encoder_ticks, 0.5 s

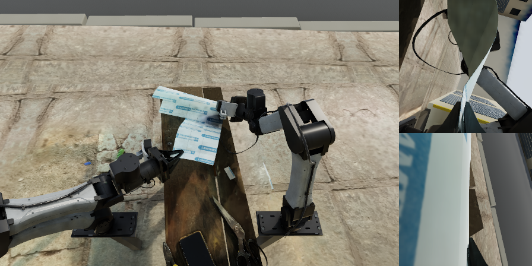R joints 15 115 52 36 -22 -70, 466 -117 69, 70 58 -42, 60 -16 78, 2. L joints -58 45 12 23 -4 -105, 176 54 181, 58 -79 -18, 31 1 95, 3. Camera -180 -7 873, 53 0 -85, -1 -100 0
2223,3353,2639,2457,1797,1248,2,1391,2565,2184,2312,2001,848,3

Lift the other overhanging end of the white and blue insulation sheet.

2221,3352,2639,2449,1799,1250,39,1386,2569,2185,2306,1991,848,0
